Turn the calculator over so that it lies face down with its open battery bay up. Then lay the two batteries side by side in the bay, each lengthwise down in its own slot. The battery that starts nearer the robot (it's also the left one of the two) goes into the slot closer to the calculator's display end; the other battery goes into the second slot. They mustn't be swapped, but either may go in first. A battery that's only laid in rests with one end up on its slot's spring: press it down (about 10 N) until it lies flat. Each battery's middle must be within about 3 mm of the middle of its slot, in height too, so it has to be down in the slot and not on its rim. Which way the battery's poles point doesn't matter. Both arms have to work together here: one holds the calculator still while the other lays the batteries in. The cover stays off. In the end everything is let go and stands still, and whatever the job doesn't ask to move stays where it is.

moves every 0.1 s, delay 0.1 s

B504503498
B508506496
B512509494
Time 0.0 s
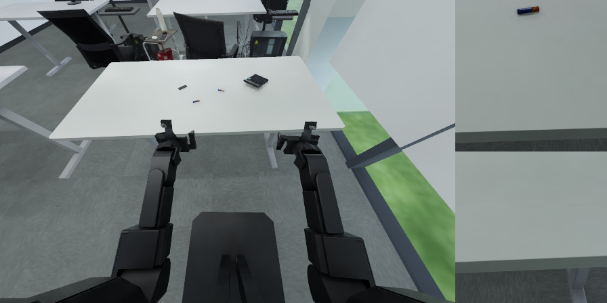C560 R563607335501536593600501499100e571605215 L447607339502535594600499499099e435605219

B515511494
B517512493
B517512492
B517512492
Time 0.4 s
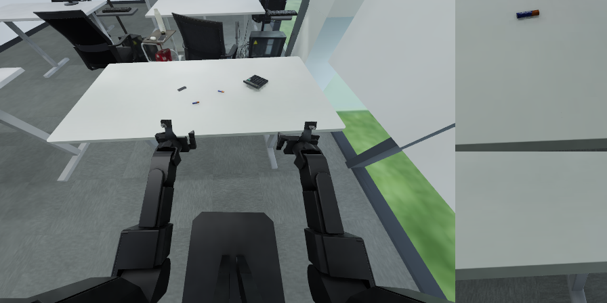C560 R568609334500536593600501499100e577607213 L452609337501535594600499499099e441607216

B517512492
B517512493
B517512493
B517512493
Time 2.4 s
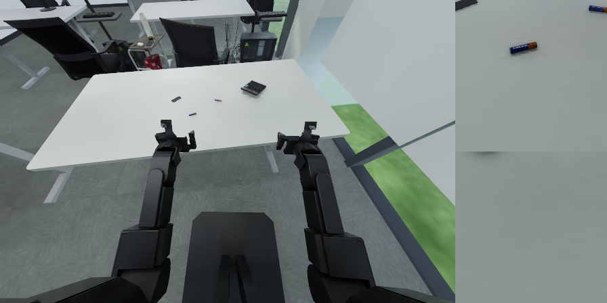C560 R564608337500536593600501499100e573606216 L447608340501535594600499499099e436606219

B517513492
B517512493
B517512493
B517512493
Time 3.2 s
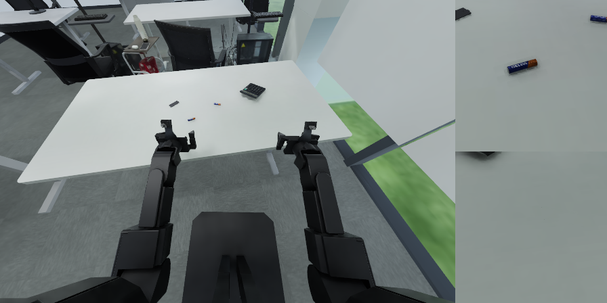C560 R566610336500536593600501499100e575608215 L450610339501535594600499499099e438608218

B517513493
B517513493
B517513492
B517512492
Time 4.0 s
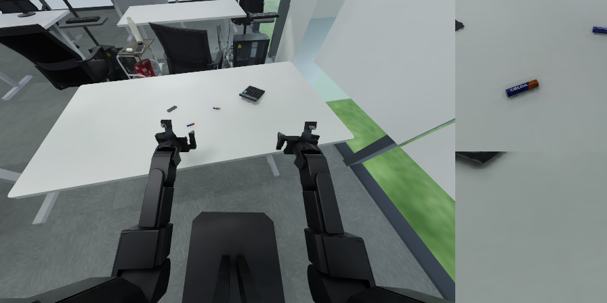C560 R567611335501536593600501499100e575609214 L451611339502535594600499499099e439609218

B517512493
B517512492
B517513492
B517513492
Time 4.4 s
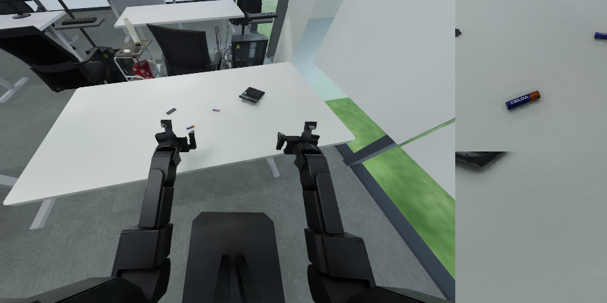C559 R566608337500536593600501499100e574605216 L449608340501535594600499499099e438606219

B517513492
B517513493
B517512493
B517512493
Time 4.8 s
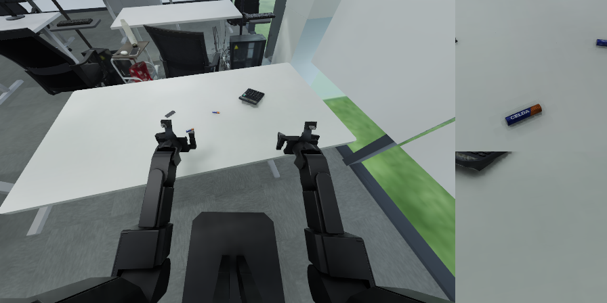C560 R565611336502536593600501497100e572609215 L449611341503535594600499497099e435609221

B517512492
B517512492
B517513492
B517513493
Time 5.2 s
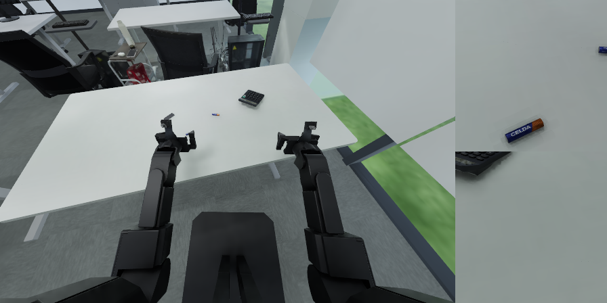C561 R564610335501536593600501498100e572608214 L448610339502535594600499498099e436608219

B517513493
B517513493
B517512493
B517512492
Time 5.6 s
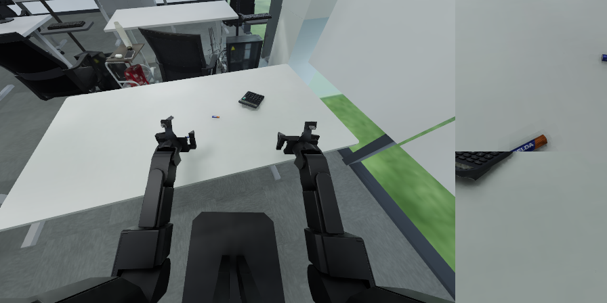C560 R566609337501536593600501499100e574607216 L449609340502535594600499499099e438607220

B516512492
B516512492
B516512492
B517513493
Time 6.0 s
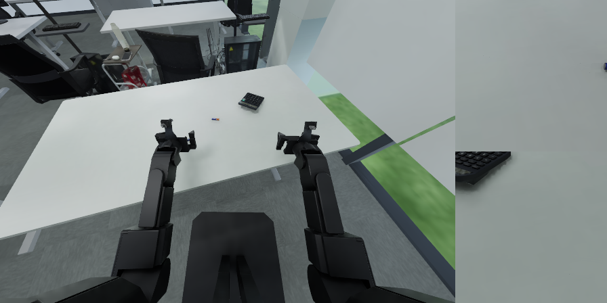C561 R566611335502536593600501498100e573609215 L450611340502535594600499498099e437609220

B517513493
B517513493
B517513493
B517512492
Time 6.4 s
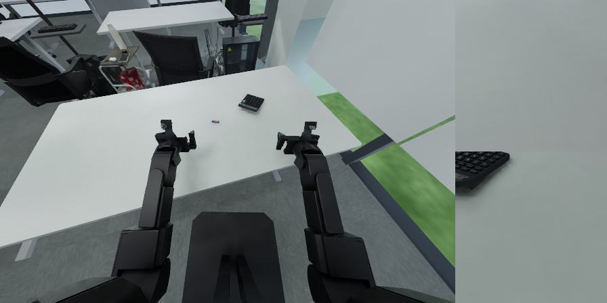C560 R566610335501536593600501498100e574608214 L450610339502535594600499498099e437609218

B517512492
B517512492
B517512493
B517513493
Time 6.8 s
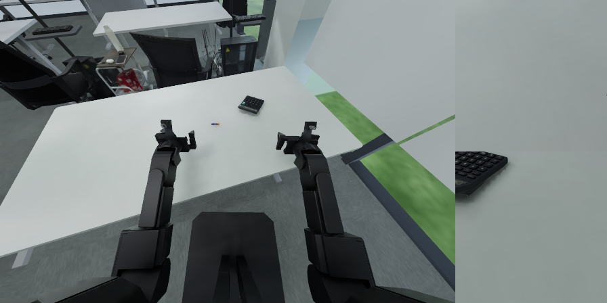C560 R565608337501536593600501499100e573606217 L449608341502535594600499499099e437606221

B517513493
B516513492
B516513492
B516512492
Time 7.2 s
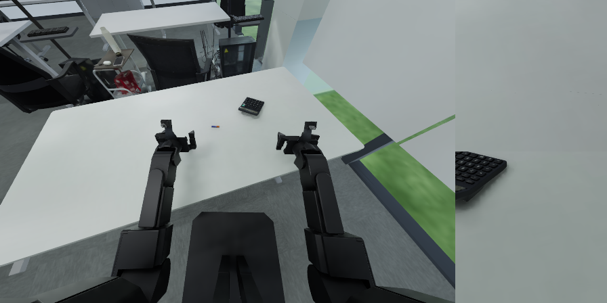C560 R568613339501536593600501499100e576611218 L451613342501535594600499499099e440611221

B517512493
B517512493
B517512493
B517513493
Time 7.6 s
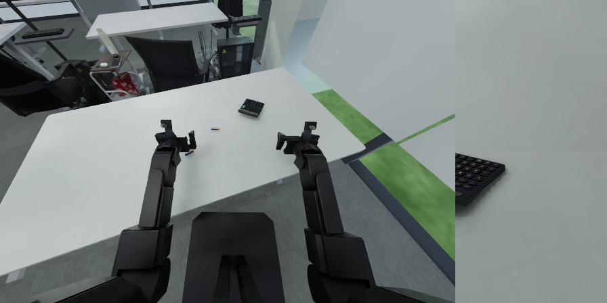C560 R563610335501536593600501499100e571607214 L447610339502535594600499499099e435608219

B517513492
B517513492
B517513492
B517513493
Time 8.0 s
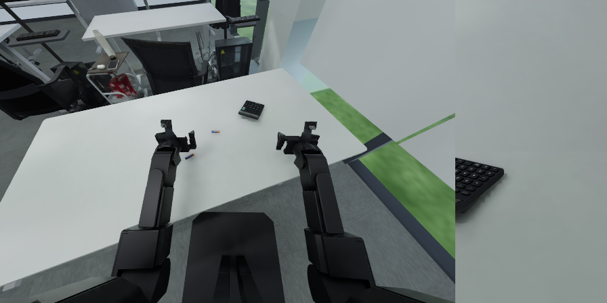C560 R567608336501536593600501498100e575606215 L451608340502535594600499498099e439606220

B516512493
B516512493
B516512492
B517512492
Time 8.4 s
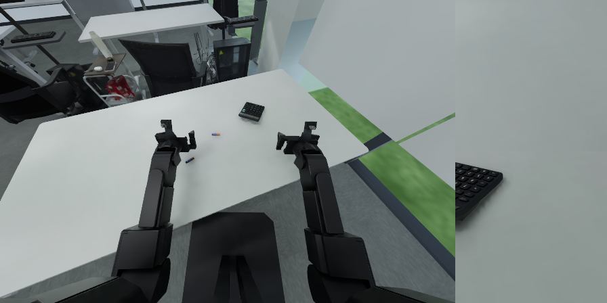C561 R566609334501536593600501499100e574607213 L449609338502535594600499499099e438607217

B517513492
B517513493
B517513493
B517513493
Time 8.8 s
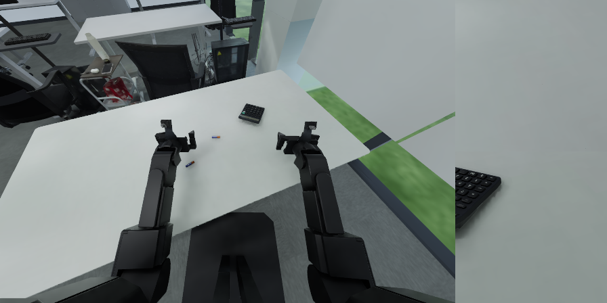C560 R571610335501536593600501498100e578608215 L454610339502535594600499498099e442608219

B517513492
B517513492
B516513492
B516512493
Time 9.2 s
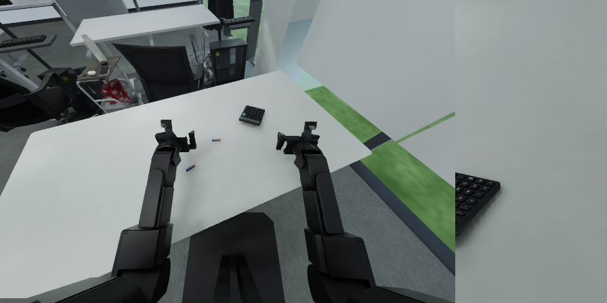C560 R560613336501536593600501499100e568611215 L443613340502535594600499499099e432611219

B516512493
B517512493
B517513492
B517513492
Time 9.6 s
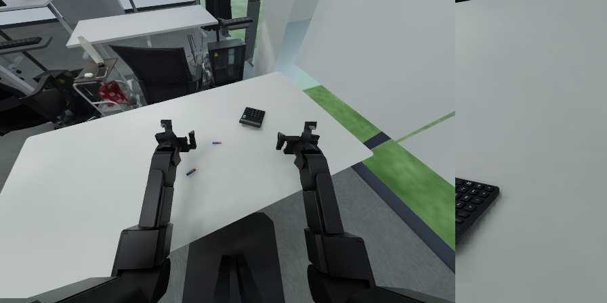C560 R568609334502536593600501497100e574607214 L451609340503535594600499497099e437607220

B517513492
B517513492
B516513493
B516513493
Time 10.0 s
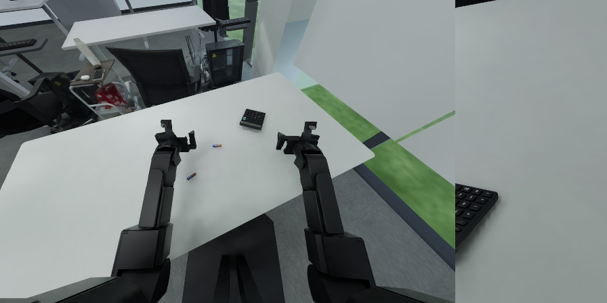C560 R563608337501536593600501499100e571606216 L446608340502535594600499499099e434606220

B516512493
B517512492
B517512492
B517513492
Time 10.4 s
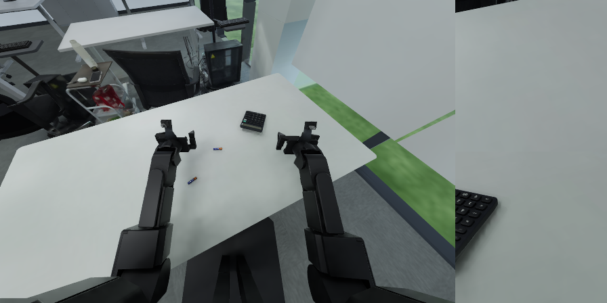C560 R564612336501536593600501498100e571610215 L447612340502535594600499498099e435610220

B517513493
B517513493
B516513492
B512510495
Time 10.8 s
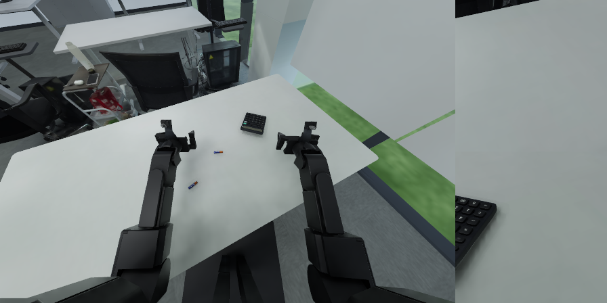C560 R565608337500536593600501499100e574606216 L449608339501535594600499499099e438606218

B508507497
B505504498
hold
hold
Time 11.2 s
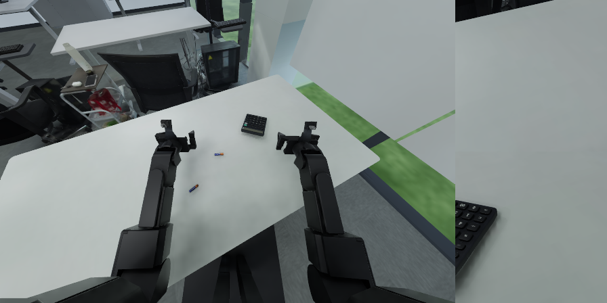C560 R564613338501536593600501499100e572611217 L448613342502535594600499499099e434611220

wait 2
R489501501497496489487 L503503484493506503492
R478501502494492478487 L506505467486513507492
R467496504495489476479 L503500458485515510487
R471490506497489474486 L505499458485516509491
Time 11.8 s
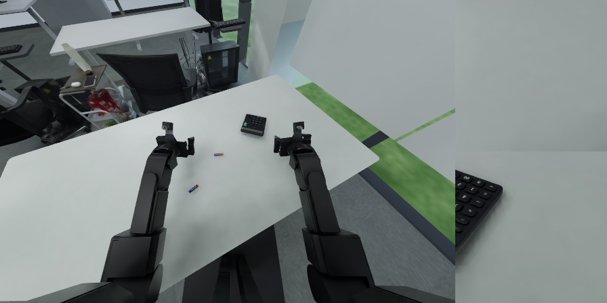C560 R557615337504544590597477507079e573611220 L449616331510553584599504485087e428608217

R471491505496489474479 L509496460486516508487
R471493505495490475487 L507498459486516509491
R470494506495490475481 L508499459485516508487
R470495508496489475489 L507501459485516509491
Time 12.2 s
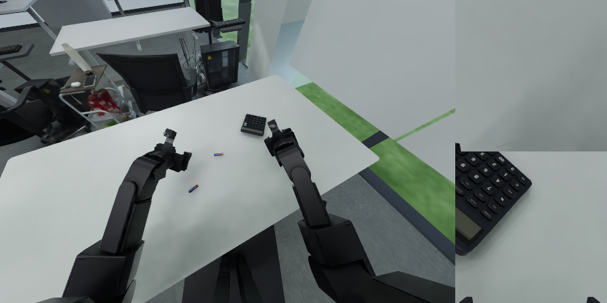C560 R544614339510551586576441526048e576610232 L452617312521575562591508459066e414602212

R470500511495489475493 L508500460486516509487
R472506514494490474500 L508501458484516508491
R471510516494490473500 L509501458484516508487
R470511516494490474500 L507501460485516509492e465479511
